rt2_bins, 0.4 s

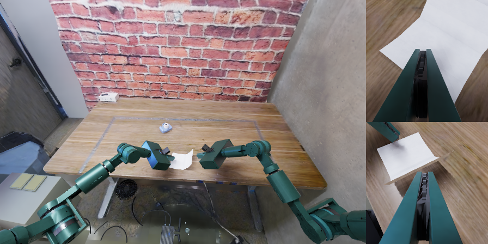R 555 -85 93, 43 56 -71, 79 -61 0, 0. L 580 60 36, 36 -61 -70, -86 -51 0, 0. Base. Camera 60 -1 755, 75 0 -66, 0 -100 0

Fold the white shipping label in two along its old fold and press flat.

0 129 129 126 128 128 129 255 132 129 124 130 130 129 255 128 128 128
